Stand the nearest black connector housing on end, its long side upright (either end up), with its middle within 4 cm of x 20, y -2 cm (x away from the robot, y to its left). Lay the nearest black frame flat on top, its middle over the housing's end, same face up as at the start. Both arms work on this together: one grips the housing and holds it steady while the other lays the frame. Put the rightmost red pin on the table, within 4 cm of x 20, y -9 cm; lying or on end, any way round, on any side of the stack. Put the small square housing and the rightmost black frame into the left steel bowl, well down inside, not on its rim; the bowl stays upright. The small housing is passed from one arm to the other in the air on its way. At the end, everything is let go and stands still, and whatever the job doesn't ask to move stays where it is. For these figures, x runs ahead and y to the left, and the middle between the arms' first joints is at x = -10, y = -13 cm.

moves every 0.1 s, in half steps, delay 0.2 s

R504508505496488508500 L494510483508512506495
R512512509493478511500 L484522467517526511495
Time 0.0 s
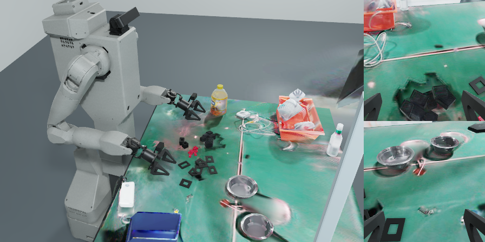C535 R490794572588536469467502406089e342782630 L531793687586537466463501407089e381783738

R516518509489466517500 L482528454524538513489
R520520508486462520500 L481530452528540513492
R520522510486460522500 L482532449531542515488
R522522509486460522500 L482530449528542513492
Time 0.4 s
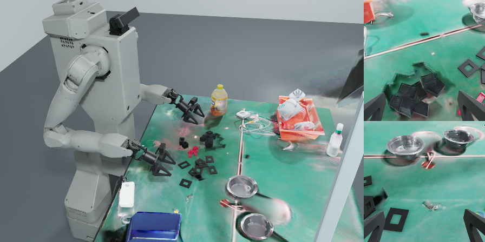C535 R491798575588545485486495401089e341782616 L527799678573551455443508418076e391783749

R522522507484458521500 L485530450530542513488
R521522505484458521500 L485532452530542513492
R522524507485458522500e536476362 L488528455528540513489
R522524507483456525500e548472360 L492524460527538512494
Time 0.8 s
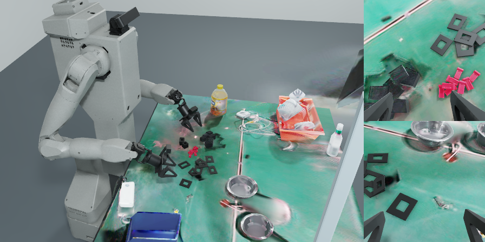C535 R494802578583555502511489401089e342781596 L522806668553566448423513438062e407783761

R523522505483454523500e559466360 L497518467522532509492
R526522501483452523500e570460363 L498516469520530508495
R525524500483454523500e579458370 L496520465522530509490
R527520497483456523500e585458385 L492524460525532510493e510542403
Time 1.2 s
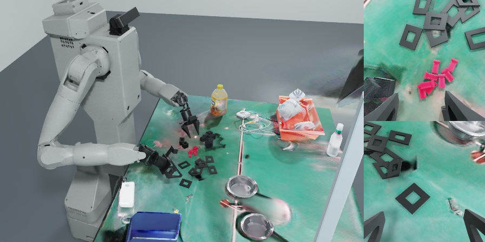C535 R497809583568570522544486411089e351775571 L518812659530581449407513465048e430782766

R527514493484460521500e585462404 L478532442525536517490e530538405
R528514494483462519500e585464421 L462538429525542523494e570518427
R526514495485462518500e585468434 L483528438525540517491e594502448
R527512497487462517500e586472444 L502518453525534510494e600492458
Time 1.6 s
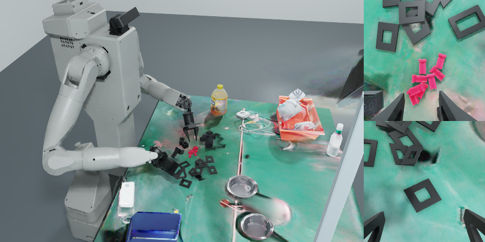C535 R499815585550581532567487427089e364769554 L512819651510590457401505488035e439784757

R528512496487462517500e588474454 L507514466519528506494e576494463
R529510498487462517500e590478462 L501512472515522505500
R530512500487462517500e593480469 L500504483505510502500
R530512502487460517500e596482477 L497502492e486510477
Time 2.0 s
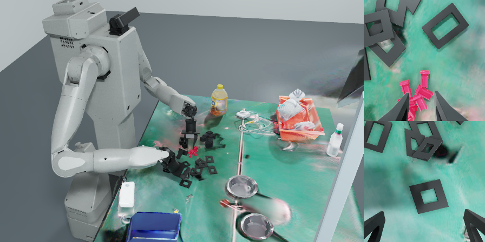C535 R501819587531588536583493445089e378765546 L514821644499595469400501507027e451784750

R530510500488466515500e586486485 L493504498e469516477
R530504500489470512500e576490492 L487504494
R527494499495484504500 L482504491
R522490503 L490502497e488506491
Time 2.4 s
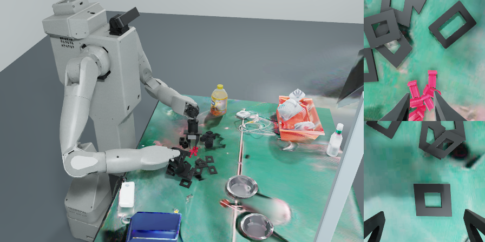C535 R502823587512594533594501465089e389763543 L515821644498595469400501507027e451785747

R507496502 Le488506491
R501498504
R501500504 L497500497
R503500503
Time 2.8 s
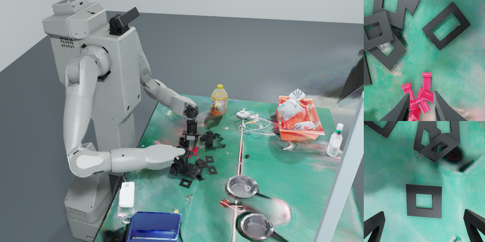C535 R505822587512594533594500466089e394762543 L514822644498595469400500508027e450786746

hold
hold
hold
hold
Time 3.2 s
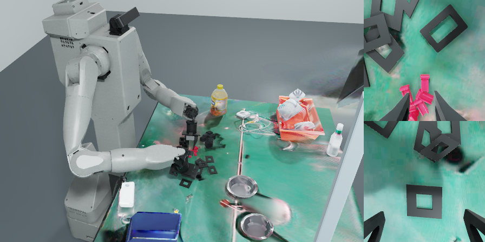C535 R505822587512593533594500467089e394762543 L513822643497595469400500508027e450786745

hold
R501518504 L496518495502504499500
R502534506 L491534493502506499500
R501544508501502502491 L490544491e467514473
R499546509501502502491 L490544491501504502500e459516468
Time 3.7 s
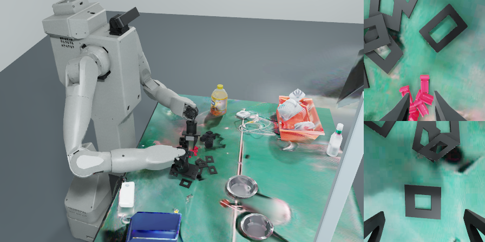C535 R506823587512593533594499467089e394763544 L513823643497595469401500510027e449786744

R500538506 L488538491
R499532503 L492530494
R499520503 L497520499
R498514501 L503512501e474508481
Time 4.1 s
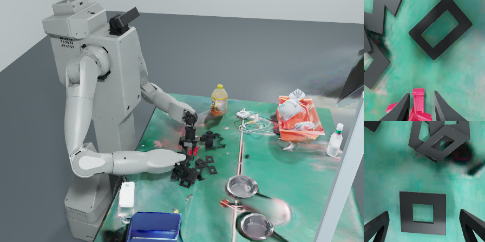C535 R506832589512593534594500466080e395765546 L510832641495595470401499513027e443789739

R498506501500500500468 L503506501500500500480e477508483
R498504501500500500468 L496502495498498501480
R500504500497502499481 L489502493499500503492
R500504500497502499494 L496502501
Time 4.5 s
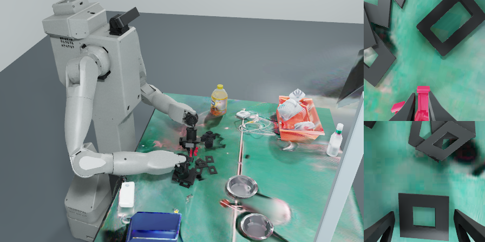C535 R506833589512593534594501466055e395766547 L512833642497595470401501513006e441790737

R500504500499500498494
R498504501500500500493
R497504499
R499504498498500501504
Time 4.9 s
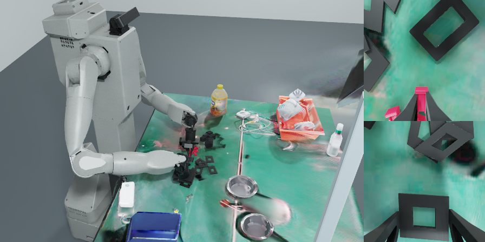C535 R506833589513593534594500466055e394766547 L512833641497595470401501513009e440790737

hold
R498502501500500500490
hold
R500476500500500500504 L498474501
R500450500 L496446499
R508418497 L469446509
R518398491500502500490 L445462519e452502527
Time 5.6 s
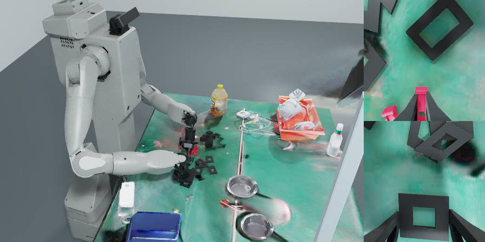C535 R506832589512593534594500466055e395766547 L510831641494595470401498512009e439790738

R572414477499508498490 L418484527e422504532
R617440471501512496504 L392508530
R645468472501514496500 L388510525
R646476482503514497500 L398506530
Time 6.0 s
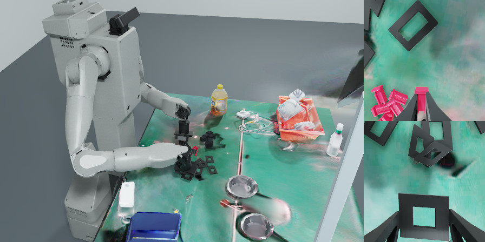C535 R511819587512594533593502463055e400763545 L500823645497595470401501512009e433789743

R648480486503512497490 L427518528e400494512
R646482482503512497490 L446532521e402496492
R645480483503512497504 L467538503
R643478484503514497500 L474536492
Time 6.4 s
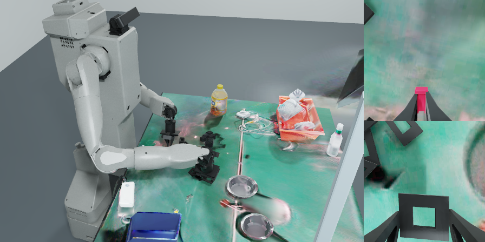C535 R538818581516594531588501453055e422763553 L483826651497596471401501512009e417788749

R633478487503512497500 L499524498e465502474
R623478488503510497500 L510512503e466502470
R594478495503508497490 L502502495
R571480498 L488502489
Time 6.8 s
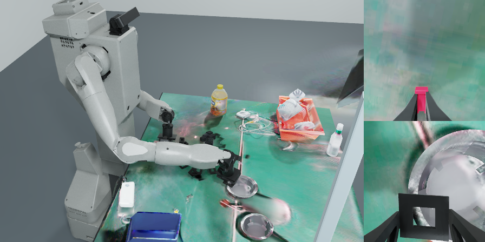C535 R563818576519593530583501445055e444758564 L480833651496596471401500512009e408789746

R539480503502500499504 L497500499
R515486499 Le486500490
R505490502 Le488500489
R504490501502500499490
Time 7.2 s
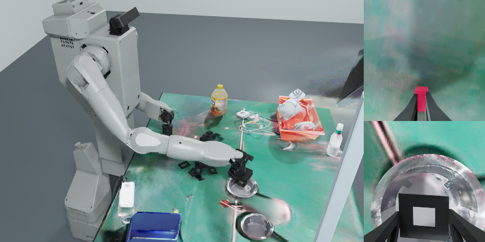C535 R575816575521593530582500442055e457751571 L479833650496595470401500513009e405789743

R502490499 L497500497
R502492499502500499504
R502496499
hold
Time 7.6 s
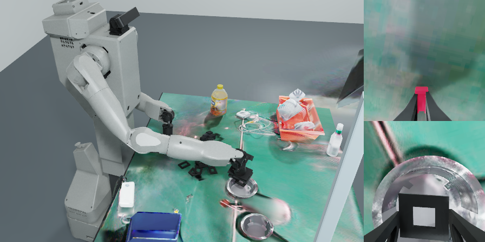C535 R575816576521593530582500443055e457751571 L479833650496595470401500512009e404789742

R500498500500500500490
hold
R500498500500500500504
hold
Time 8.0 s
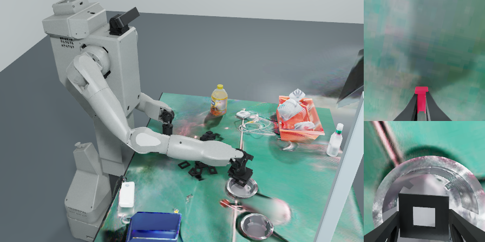C535 R575816576521593530582500443055e457751571 L479833650496595470401500513009e404789742

R503520497 L500498500500500500520
R504544494500502500490 L500494500500500500520
R505558496 L503472501499500498513
R506556506502500499504 L505450502497498499500e493502487
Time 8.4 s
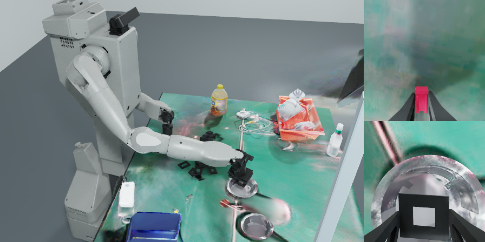C535 R575818574521593530582500442055e458751572 L479833650496595470401500513021e403789741

R508544512 L535448515493476498509e470500468
R507534508 L563456529489454498509
R508520504500498500490 L566472532484446497513
R508514506 L564482532483446500509e435492411
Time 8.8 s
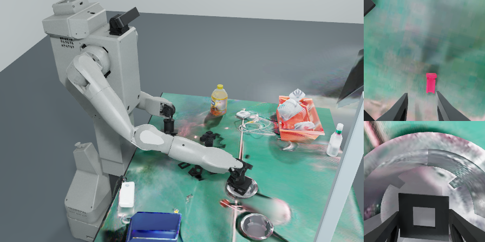C535 R575830573521593530581501442055e461751577 L486824654503594466400502497035e399789736

R507504508499500498504 L562490531483446500512e438492390
R505500507 L567486527483442500508e450490382
R501500504500500500514 L559488524483448500508e467490399
R501502502500500500513 L548490521487458500505e480492420
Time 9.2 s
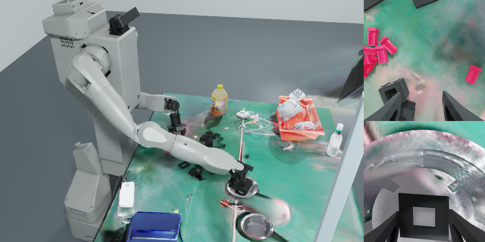C535 R577831574522593531582500443055e464749580 L499821661517591461406503465049e391788724

R499484503500500500509 L519494506492480501500
R499462503 L499496492
R500440500
R499434490
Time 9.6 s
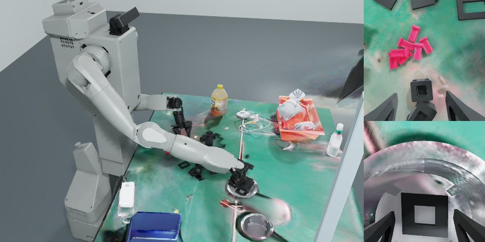C535 R577827576521593531582500443066e462750578 L505820664525588460415500448053e387787712

R497444486
R497456491
R499478496
R498496494
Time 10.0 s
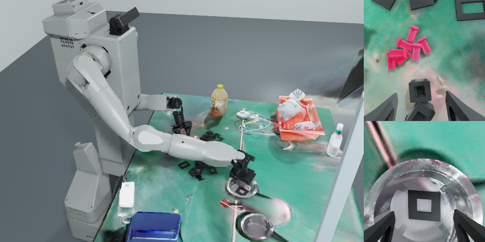C535 R577815575522593531582500443066e459750573 L505820664525588460415500448053e387787712

hold
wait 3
R493498511502500493500 L506522498
R488494526503502484500 L509544497
R476494540507502478500 L506552498
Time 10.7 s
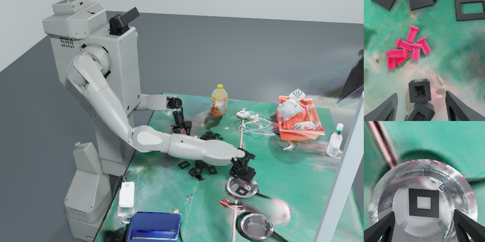C535 R577814575523592531582499443066e457751571 L505820663525588459415500448053e387787712

R467498545508502476500 L499542498e502502506
R464498549510502473500 L499522496e505502513
R464496553509502471500 L501514502
R463494558511500471500 L501506504502500499468
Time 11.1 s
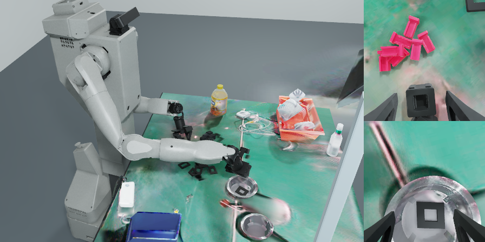C535 R575811583539586534580488441066e445760568 L506829663524588459415499448053e387787711

R464494561511500471500 L500502500503500501468
R465492563511502466496 L500500500500500500482
R464490566511502466500 L500500500500500500493
R459488572513500464500 L500502500500500500493e504502511
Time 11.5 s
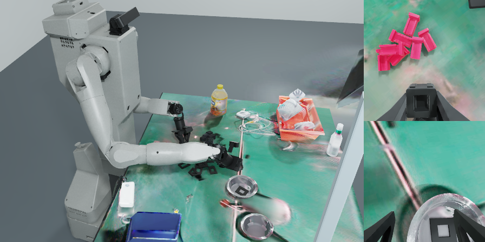C535 R570807593557572538574474438066e430771570 L506830664525588460415500448030e387787713

R459488576513500464500 L502500499500500500493e505502513
R456488581514502461500
R457482589517502458500
R451478602518500454495
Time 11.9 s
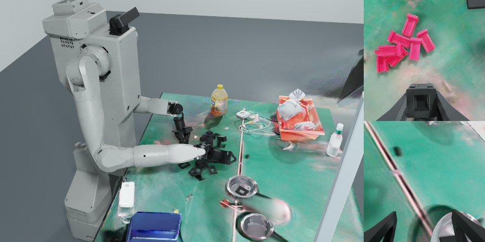C535 R563803606578548541562458434062e412781577 L506830663524588459414500448030e388787714

R448478605518502449495
R453482591516502456500
R461488577513500466500
R479494543507500483500
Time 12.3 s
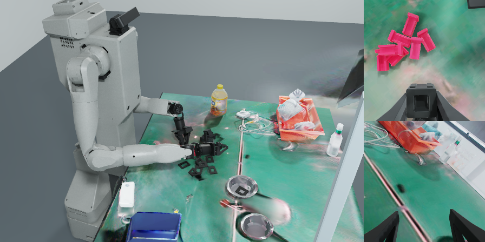C535 R555798621589517543545448428057e400787586 L506830664524588459415500448030e388787714

R495492517504500494500
R504492499
R505492496
R504494499
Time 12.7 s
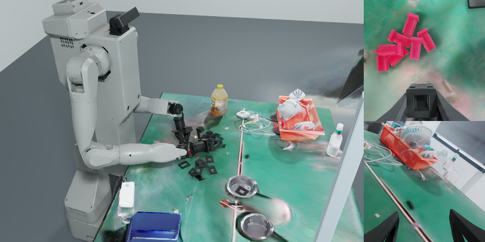C535 R551798630589505544540447425057e394790593 L506830664524588459415500448030e388787714

R502494499
R502496499
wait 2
L504474494
L509446488
L536424475491502499490
L563416467484504497490
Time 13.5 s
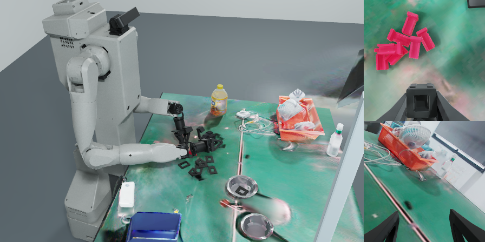C535 R551797630590505544540447425057e394790593 L505827663522589460415498448030e391788714

L588428461474506499490
L598440459468508501490e598516453
L602450458468508501490e602512451
L598448448466508501490
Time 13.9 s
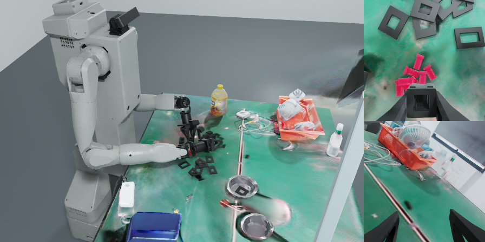C535 R551797630590505544540447425057e394790593 L519814657519582446413489452030e405791711

L593446444465512502490
L598448453466508501490
L597448455468508501490e606494488
L593446450468510501490e607490496
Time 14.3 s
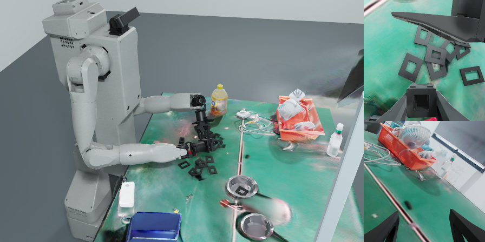C535 R551797630590505544540447425057e394790593 L535807649514570430411478460030e423792705

L592450459470510500490
L601452469470506500490
L577456465472506499490e585480495
L555460464478508499490e568484508
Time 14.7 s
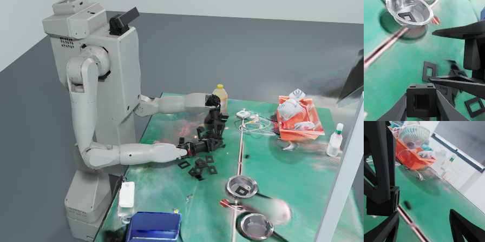C535 R551797629590504543539447425057e394790593 L556799641509551414410467471030e444789701

L528474484490506497490
L518496509
L501500504
hold
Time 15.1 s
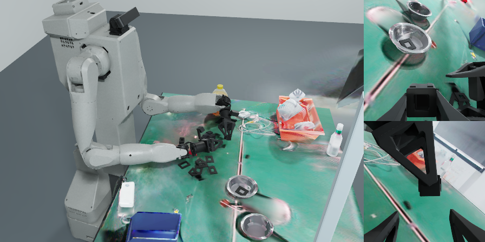C535 R551797629590505544539447425057e394790593 L563793635506542409409464478030e454786700

L497496499
L499494498
hold
hold
